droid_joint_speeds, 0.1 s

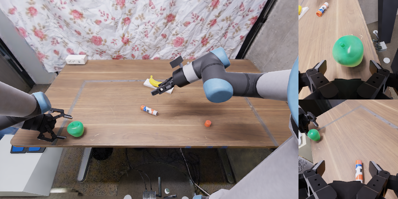R joints -186 -83 125 -137 -40 -59, 484 24 182, 13 76 -64, 85 -42 -32, 85. L joints -147 -68 121 -118 -135 148, 367 445 51, 14 -75 -64, -94 10 -32, 85. Camera 15 62 627, 68 0 -74, -1 -100 0

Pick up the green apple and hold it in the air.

[0.00, 0.00, 0.00, 0.00, 0.00, 0.00, 0.01, -0.13, -0.05, 0.13, -0.16, -0.02, -0.10, 0.00]
